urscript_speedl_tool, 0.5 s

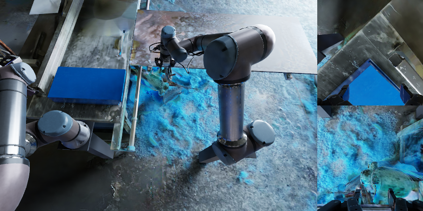R 60 915 700, -1 100 0, -100 -1 4, 49. L -612 705 419, 10 97 23, -71 -10 70, 87. Camera 906, 2 91 41, 100 -2 0

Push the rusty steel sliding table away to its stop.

speedl(in_tool([-0.075, 0.000, 0.000, 0.00, 0.00, 0.00]), a=5) # right
rq_move(112) # right
speedl(in_tool([0.000, 0.000, -0.001, 0.00, 0.00, 0.00]), a=5) # left
rq_move(1) # left
